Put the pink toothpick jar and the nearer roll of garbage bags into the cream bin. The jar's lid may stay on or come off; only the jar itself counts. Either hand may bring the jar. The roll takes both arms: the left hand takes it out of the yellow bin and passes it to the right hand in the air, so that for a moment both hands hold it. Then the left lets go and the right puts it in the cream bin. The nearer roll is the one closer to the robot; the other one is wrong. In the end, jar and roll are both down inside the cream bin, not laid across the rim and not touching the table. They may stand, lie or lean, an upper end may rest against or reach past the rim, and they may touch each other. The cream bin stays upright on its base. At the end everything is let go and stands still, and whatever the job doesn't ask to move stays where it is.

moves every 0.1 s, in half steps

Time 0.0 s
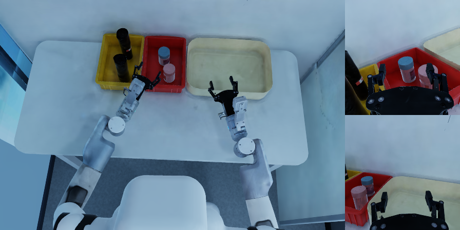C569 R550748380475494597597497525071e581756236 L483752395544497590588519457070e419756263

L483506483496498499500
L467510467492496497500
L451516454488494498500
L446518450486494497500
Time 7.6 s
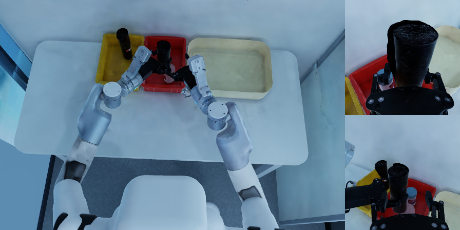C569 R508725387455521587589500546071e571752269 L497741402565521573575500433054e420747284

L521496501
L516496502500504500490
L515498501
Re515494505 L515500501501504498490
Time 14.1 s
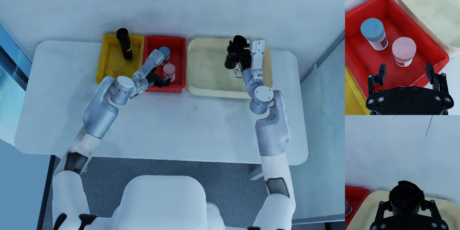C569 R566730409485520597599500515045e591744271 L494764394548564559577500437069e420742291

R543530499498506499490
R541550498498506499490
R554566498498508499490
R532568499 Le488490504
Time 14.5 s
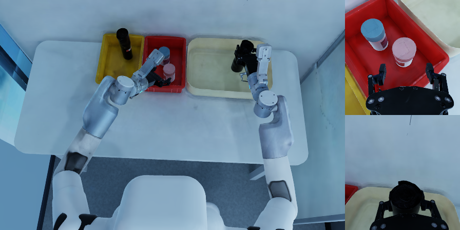C569 R574738409489520597599500511045e592745268 L495764394549564559577500437069e420742291

R513564498 Le485488505
R501554498 L495502502
R499544497
R499536497
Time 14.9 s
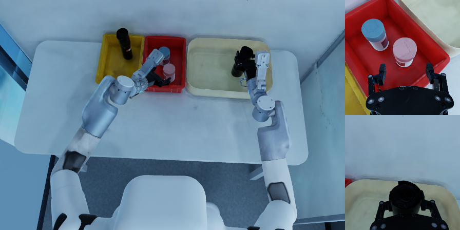C569 R575748409490520597599500510045e591746265 L494764395549564559577500437069e418741292

R498522499
R498518499
R498516499
R498520499 Le485488505
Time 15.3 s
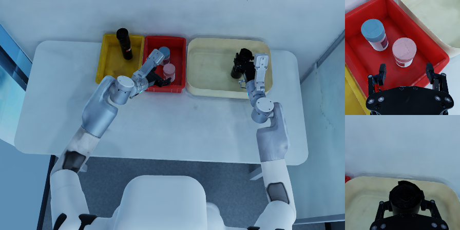C569 R575751409490520597599500510045e591747265 L494764394549564559577500437069e418740292

R498518499 Le485486505
R498518499
R498518499
R498514499
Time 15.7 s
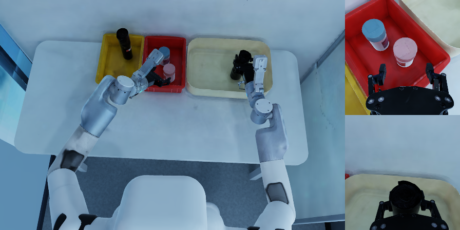C569 R575754409490521597599500510045e591747265 L494764395548564559577500437069e416739293

R498508499
R498504499
R498504499
hold
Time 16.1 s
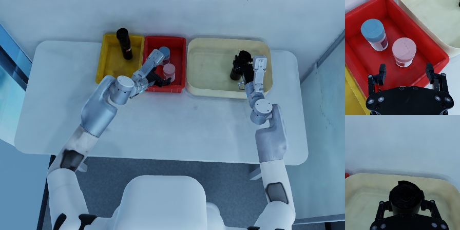C569 R575754409490521597599500510045e591747265 L494764395549564559577500437069e416739293

hold
hold
hold
R500500500500500500526 L507508509
R500500500500500500526 L513518517
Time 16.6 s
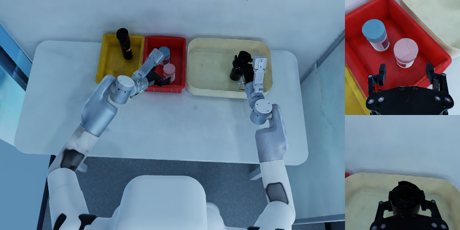C569 R575755409490521597599500511055e591747264 L494765396548564560578500437069e417739294

R500500500500500500522 L525528524
R500500500500500500506 L531534531
R502490477 L530532530
R505478453 L525528526
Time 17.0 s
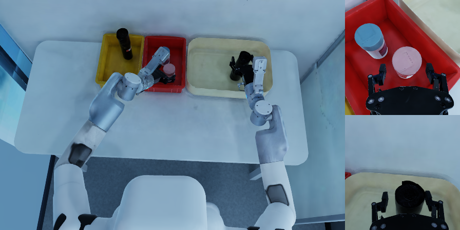C569 R574753406489521597599500511069e591747262 L499771402548564560578500437069e422738297

R511472440 L519520518
R511476442 L516514510
R510480450 L512510509
R506484460 L511508506
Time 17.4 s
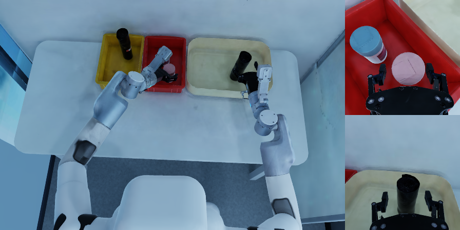C569 R576748396489520597599500511069e595748253 L501774405548564560578500437069e425737299

R506490472 L509504503
R506492479 L506500500500502500460
R505492481 L504498499500502500460
R505492481 L504500499500500500460
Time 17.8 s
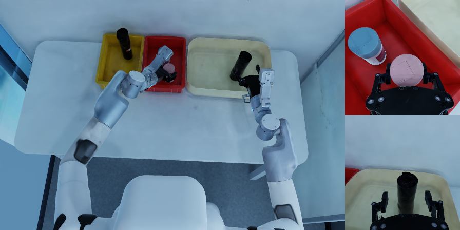C569 R576746392489520597599500511069e596748249 L502775405548564559577500437048e426737299

R504494482 L503500499500500500460
R505494485 L503500499500500500460
R505494487 L503500499500500500460
R505494487
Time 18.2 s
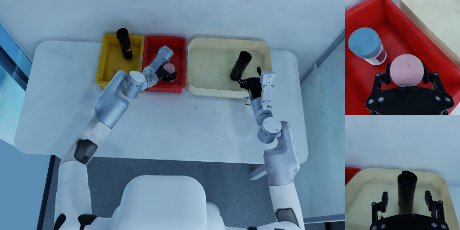C569 R576745389489520597599500511069e597748247 L502775405548564559577501437048e426737300

R504496489
R503498492
hold
hold
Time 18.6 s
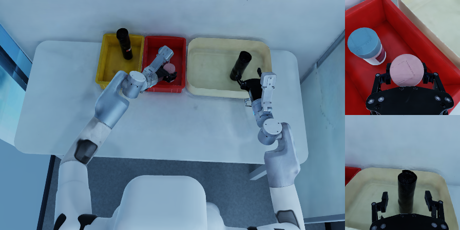C569 R577745388489520597599500511069e597748246 L502775405548564559577500437048e426737300

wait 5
L500476500
L500450500
L503412503
L500392506
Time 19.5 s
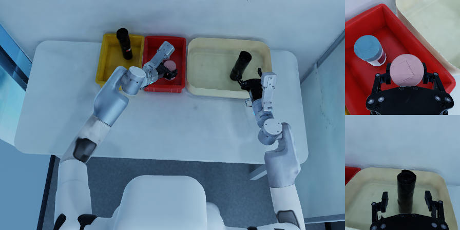C569 R577745388490521597599500511069e597748246 L503764404548566558577500437048e427735301

L523392506
L547402505
L573438499
L577468498
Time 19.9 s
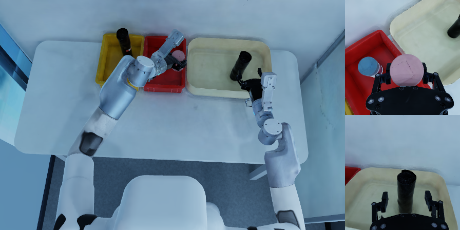C569 R577745388490521597599500511069e597748246 L512749404548564560577501437048e434731306

L571490498499498497490
L571494498e543484516
L573496499e541478517
L568500499
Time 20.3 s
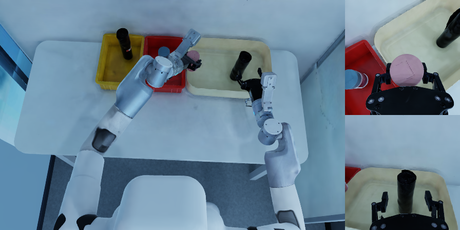C569 R577745388490521597599500511069e597748246 L527749404548564560578499438048e443730308

L570514496501500503490
L567528497
L561534497500498500490e534484506
L539546499e515488505
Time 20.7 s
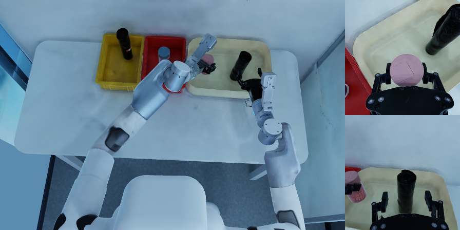C569 R577745388490521597599500511069e597748246 L540754403548564560579499439048e452728309

L516552504
L508554501
L510546497
L505532498
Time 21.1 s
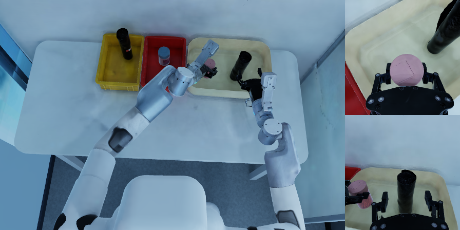C569 R577745388490521597599500511069e597748246 L542763403547564561579500439048e453729309

L503526499
L501522498e493492506
L501522498e491492507
L492516505
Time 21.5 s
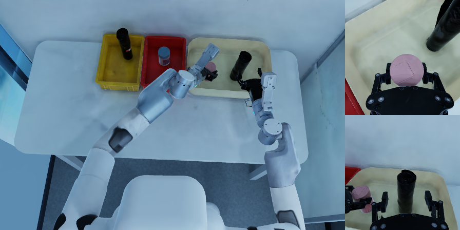C569 R577745388490521597599500511069e597748246 L543767402548564560579499438048e453729309

L493514506
L494516504
L495520502
L497516501
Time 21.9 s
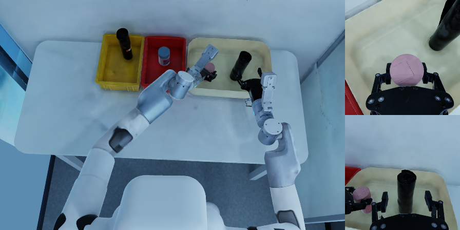C569 R577745388490521597599500511069e597748246 L542769403547564561579500439048e452729309

L498510499
Le495492507
Le495492507
L493498506
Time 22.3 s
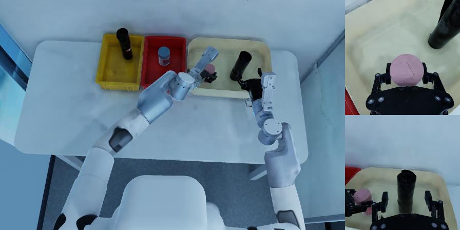C569 R577745388490521597599500511069e597748246 L542771403547564560579500439048e452728309

L493496506
L497498503
hold
hold
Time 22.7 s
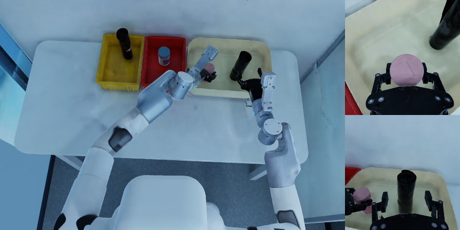C569 R577745388490521597599500511069e597748246 L542770403547564561579500439048e452728309

hold
hold
L500516500
L500532500
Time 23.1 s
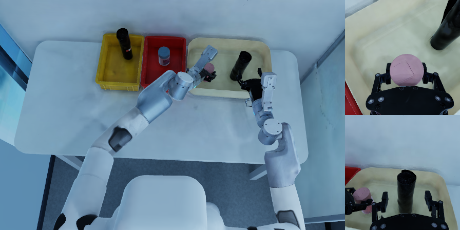C569 R577745388490521597599500511069e597748246 L542771404547564561579500439048e452728309

L501530496497500501523
L505516493497502501523
L506502496500502500520
L503502497500500500505
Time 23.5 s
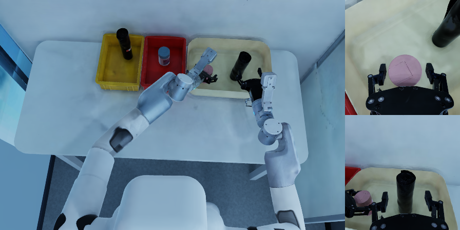C569 R577745388490521597599500511069e597748246 L542774403547564561579500439069e452728309

hold
L503502497
L503502497
L496478488
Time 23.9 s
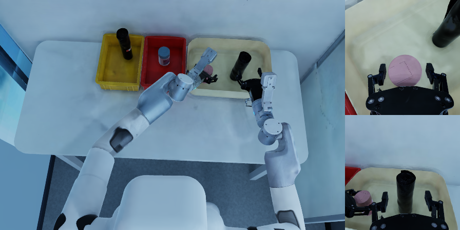C569 R577745388490521597599500511069e597748246 L542774403547564561579500439070e452729309

L486454480
L477424475
L471410468
L476414472
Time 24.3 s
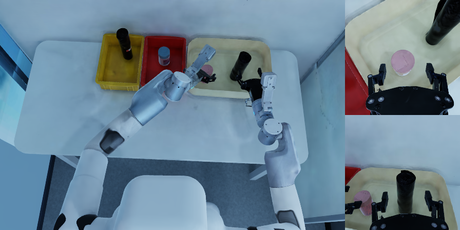C569 R577745388490521597599500511069e597748246 L537759397547565560579500439070e446730308

L480430478e468488507
L487464489e476488506
L491484501
L497500501
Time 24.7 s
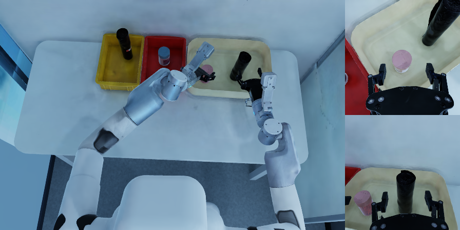C569 R577745388490521597599500511069e597748246 L536753394547564560579499439070e442729309

L497500503
L497500503
L497500503
L497500503
L497500503
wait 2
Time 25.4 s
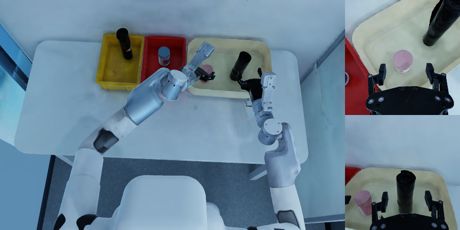C569 R577745388490521597599500511069e597748246 L536753395547564561579500439070e442728309

hold
hold
hold
hold
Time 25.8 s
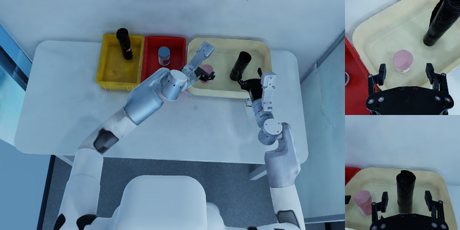C569 R577745388490521597599500511069e597748246 L535753395547564561579500439070e442728309

hold
hold
hold
hold
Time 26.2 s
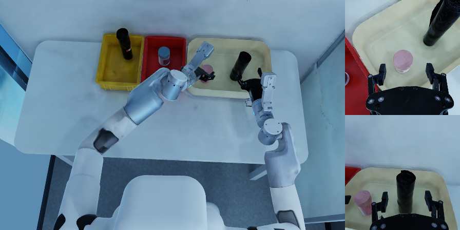C569 R577745388490521597599500511069e597748246 L535753395547564561579500439070e442728309

hold
hold
hold
hold
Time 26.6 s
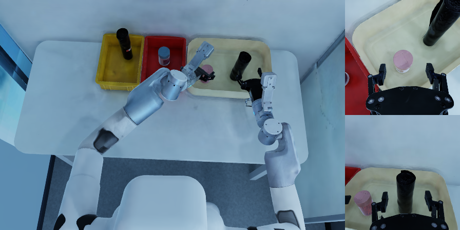C569 R577745388490521597599500511069e597748246 L535753395547564561579500439070e442728309

done
